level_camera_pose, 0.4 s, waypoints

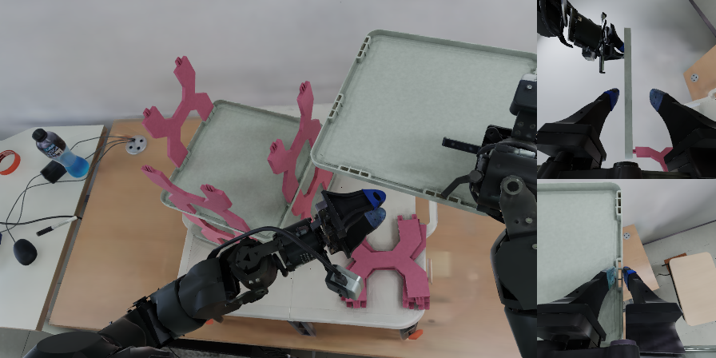R 196 601 342, 31 71 63, 90 -1 -43, 10. L 12 619 284, 92 2 38, -2 100 0, 49. Camera 993, -20 86 48, 97 23 0
R549650336531571563590499457010 L503655321592502538498600500049

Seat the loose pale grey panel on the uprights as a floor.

R549650336531571563590499457000 L507653324592500538500600499049
